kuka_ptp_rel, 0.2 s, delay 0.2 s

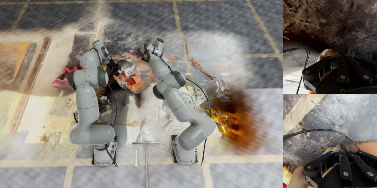R joints -144 -66 144 -61 63 111 -148, 723 -11 41, -7 40 -91, -67 -70 -26, 0. L joints 1 43 1 -87 -24 108 143, 620 236 73, -30 -39 -87, 79 -62 0, 0. Camera -193 16 1232, 46 0 -89, -2 -100 -1

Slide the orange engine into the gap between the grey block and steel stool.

R: PTP_REL {A1 -0.23, A2 -0.15, A3 0.06, A4 0.54, A5 -0.04, A6 -0.77, A7 0.02}
L: PTP_REL {A1 0.00, A2 -0.64, A3 0.02, A4 -1.02, A5 -0.08, A6 0.33, A7 -0.10}
L: GRIP(0.0)
